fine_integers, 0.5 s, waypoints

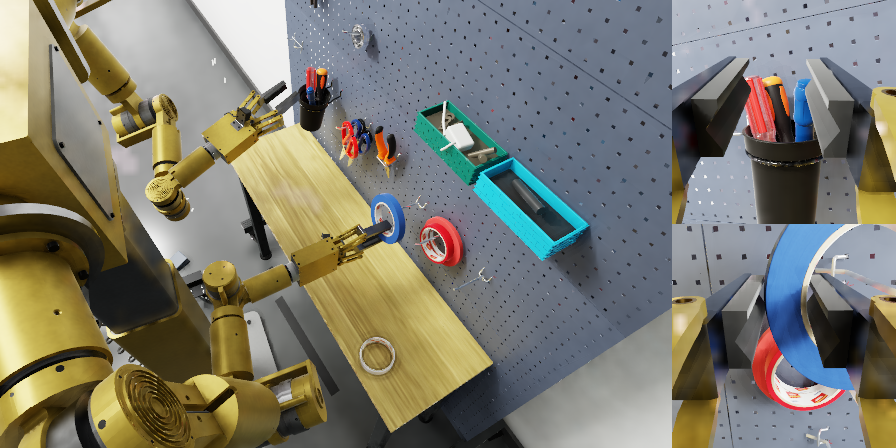R 506 -88 173, 99 12 -6, 6 1 100, 24. L 411 272 332, 92 37 16, 39 -90 -17, 32. Camera 198 -560 984, 22 54 -82, 93 -38 0
50599,-8801,17315,11865,13462,12703,2391,41119,27195,33160,-17918,-1876,-20358,3244

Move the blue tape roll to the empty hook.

48766,-9059,19103,11310,13163,13175,0,41120,27188,33165,-17917,-1878,-20366,3361
